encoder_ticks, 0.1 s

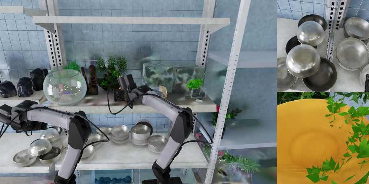R joints 45 70 84 -39 36 13, 311 -54 392, 93 11 -34, 13 -99 3, 80. L joints 74 66 77 -77 54 59, 188 395 297, 84 0 -55, 2 -100 3, 94. Camera -720 5 833, 91 -13 -38, -14 -99 1
2564,2840,3007,1604,2454,2197,80,2891,2798,2920,1171,2661,2722,94

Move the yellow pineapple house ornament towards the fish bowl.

2567,2828,2993,1619,2468,2204,77,2891,2798,2920,1171,2661,2722,94
